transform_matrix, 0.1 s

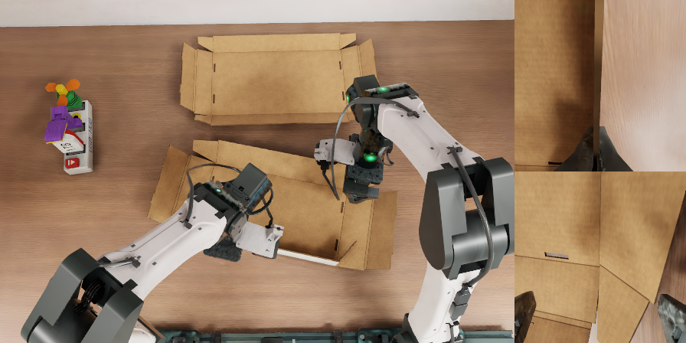R 326 -171 46, -20 4 -98, 96 -21 -20, 90. L 205 95 39, 1 1 -100, -97 22 -1, 3. Camera 33 30 886, 35 1 -94, -1 -100 -1
right matrix: 0.215 0.956 -0.200 0.326 0.977 -0.211 0.042 -0.171 -0.002 -0.205 -0.979 0.046; gripper: 0.090
left matrix: -0.222 -0.975 0.010 0.205 -0.975 0.222 0.012 0.095 -0.013 -0.007 -1.000 0.039; gripper: 0.003

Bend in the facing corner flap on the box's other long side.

right matrix: 0.209 0.960 -0.184 0.320 0.978 -0.207 0.031 -0.188 -0.009 -0.187 -0.982 0.050
left matrix: -0.213 -0.977 -0.013 0.203 -0.977 0.212 0.024 0.097 -0.021 0.018 -1.000 0.031; gripper: 0.000
